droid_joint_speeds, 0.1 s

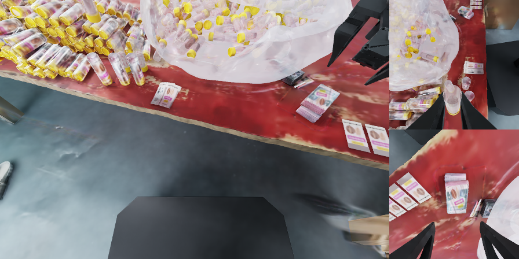R joints -124 48 116 -111 -83 75 69, 438 -236 104, 9 -10 -99, 74 68 0, 58. L joints 109 -53 -105 73 96 -78 -34, 550 213 181, -5 -80 -60, -99 12 -8, 19. Torso joints 260. Base. Camera 219 25 274, 51 0 -86, 0 -100 1

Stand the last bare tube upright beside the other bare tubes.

[0.00, 0.00, 0.00, 0.00, 0.00, 0.00, 0.00, 0.42, -0.26, -0.15, 0.00, -0.33, 0.05, -0.08, 0.05, 1.00, 0.000, 0.000, 0.000, 0.00]
